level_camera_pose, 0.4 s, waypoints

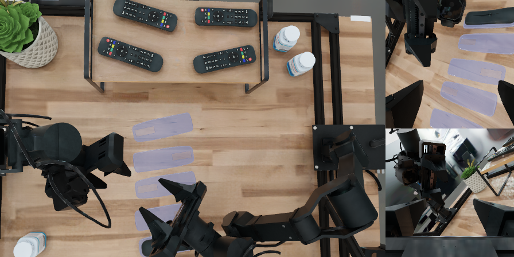R -22 643 -88, -74 -12 66, 43 66 61, 78. L -102 632 -51, 65 67 -36, -75 54 -38, 67. Camera 851, 9 99 8, 100 -9 0
R495661228426488566543566561078 L474658237565567464425554462067

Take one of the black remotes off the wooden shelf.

R495661228426488566543567561079 L480661279554582482441522422067
